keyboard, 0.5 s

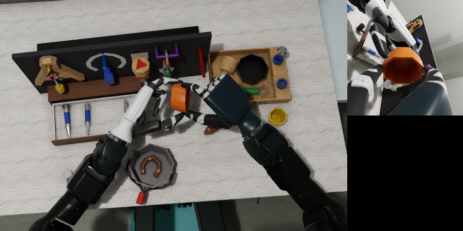R 26 1003 364, -90 29 32, -5 -81 58, 63, tips -4 50 202, 2 125 200, -12 80 139, -35 88 135, -57 99 133. L 17 1011 363, 99 -15 0, -2 -12 99, 67, tips -18 63 175, -8 179 172, 5 111 123, 28 117 119, 51 127 115. Camera 1231, 0 95 30, 100 0 0

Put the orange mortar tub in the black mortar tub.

R> s1 x44 L> a21 r18 z11 thumb 0 -2 -1 index 0 2 0
